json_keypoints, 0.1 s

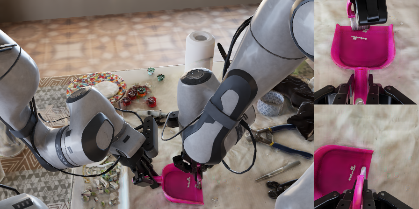R 342 -151 48, 5 -10 -99, 2 -100 10, 11. L 361 -32 26, -9 -49 -87, -98 17 1, 27. Camera -349 82 887, 76 -13 -63, -17 -99 0
{"right": {"points": [336.5, -140.0, 167.5, 341.8, -136.0, 46.7, 342.4, -166.8, 49.7]}, "left": {"points": [372.1, 25.8, 130.0, 337.6, -28.4, 25.9, 384.2, -36.5, 25.5]}}

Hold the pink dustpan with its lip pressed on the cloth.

{"right": {"points": [327.2, -132.3, 178.0, 332.7, -127.0, 57.9, 333.3, -147.3, 58.7]}, "left": {"points": [372.7, 24.3, 130.9, 351.9, -32.8, 26.9, 371.9, -36.3, 26.8]}}
